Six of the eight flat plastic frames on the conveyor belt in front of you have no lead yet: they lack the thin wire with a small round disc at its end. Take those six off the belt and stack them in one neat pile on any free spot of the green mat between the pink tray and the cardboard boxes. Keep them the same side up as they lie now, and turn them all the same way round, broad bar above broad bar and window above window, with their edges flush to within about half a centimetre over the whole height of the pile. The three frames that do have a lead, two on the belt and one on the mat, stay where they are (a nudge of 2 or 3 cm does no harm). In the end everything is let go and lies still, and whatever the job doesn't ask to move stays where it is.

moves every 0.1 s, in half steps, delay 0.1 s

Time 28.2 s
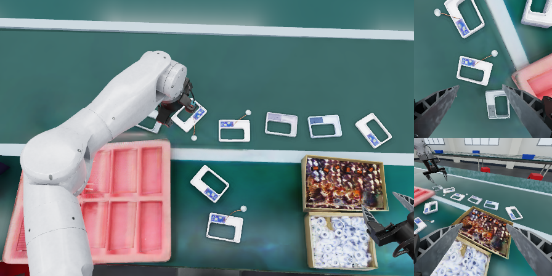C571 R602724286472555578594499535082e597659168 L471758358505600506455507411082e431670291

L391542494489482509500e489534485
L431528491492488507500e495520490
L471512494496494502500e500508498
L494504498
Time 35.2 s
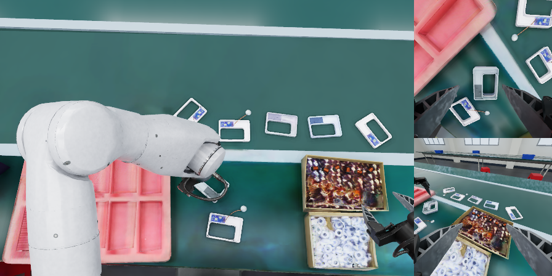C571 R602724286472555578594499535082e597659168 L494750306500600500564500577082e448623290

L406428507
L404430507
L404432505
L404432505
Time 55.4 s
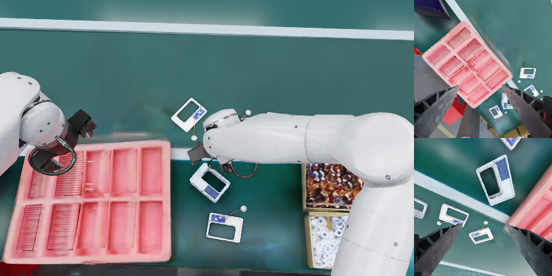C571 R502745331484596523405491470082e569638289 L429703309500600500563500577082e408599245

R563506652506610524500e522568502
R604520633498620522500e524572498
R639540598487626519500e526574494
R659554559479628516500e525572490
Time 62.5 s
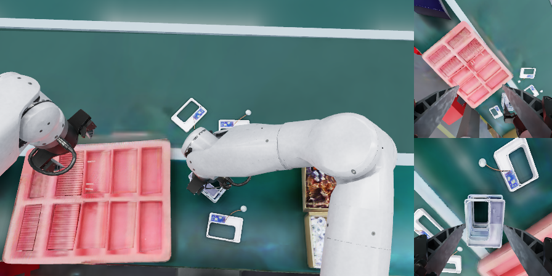C571 R502759306500600500436500424067e559643292 L429703309500600500563500577082e408599245

R500512496
R498510498500498500517
R498506498500498500517
R498482500500500500512
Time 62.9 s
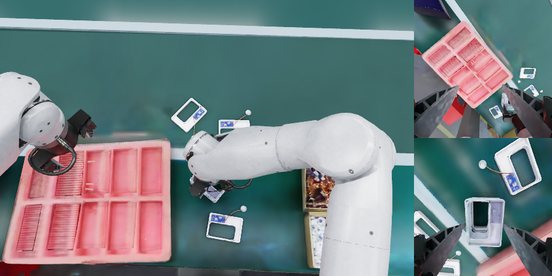C571 R503760305500600500436500423081e559642292 L429703309500600500563500577082e408599245

R500462500
R524428502e525432484
R548408503e546412471
R575406507
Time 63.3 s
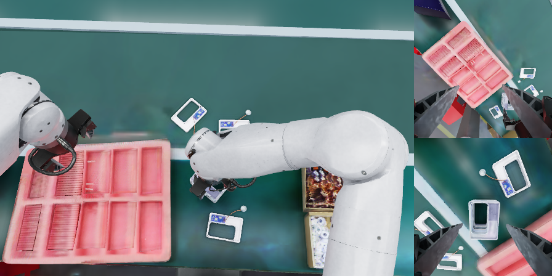C571 R507748304500600499437500423082e564634288 L429703309500600500563500577082e408599245

R585416506
R592424503
R594428501e579438432
R556456502e541456457
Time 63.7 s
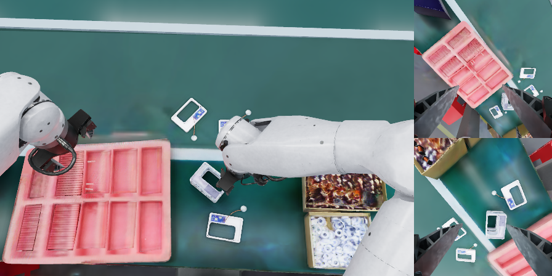C571 R525733304500600499437499422082e577622280 L429703309500600500563500577082e408599245

R521482507
hold
hold
hold
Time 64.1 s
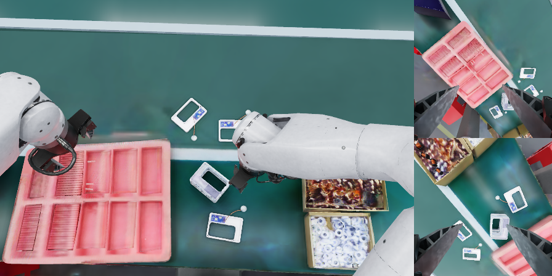C571 R527731305500600500436500423082e581618276 L429703309500600500563500577082e408599245

hold
hold
hold
hold
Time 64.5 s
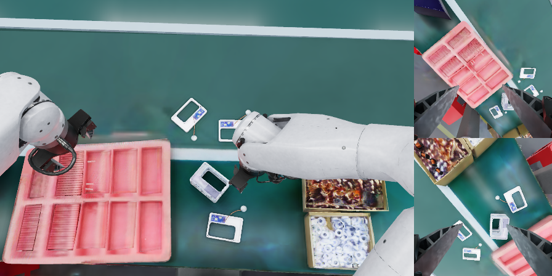C571 R527731305500600500436500423082e581618276 L429703309500600500563500577082e408599245

hold
hold
hold
hold
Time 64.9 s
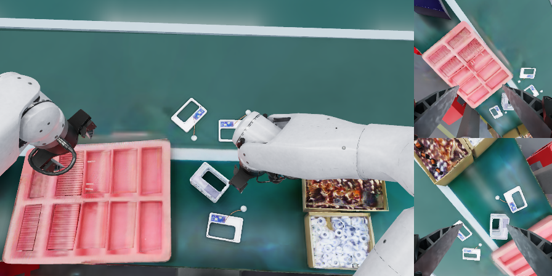C571 R527731305500600500436500423082e581618276 L429703309500600500563500577082e408599245

hold
hold
hold
hold
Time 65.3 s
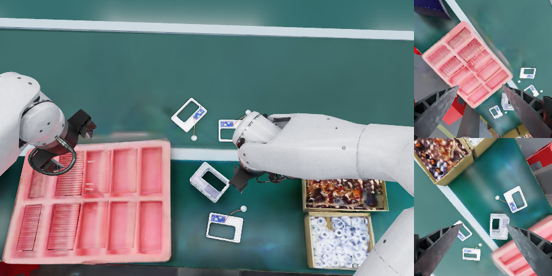C571 R527731305500600500436500423082e581618276 L429703309500600500563500577082e408599245

done
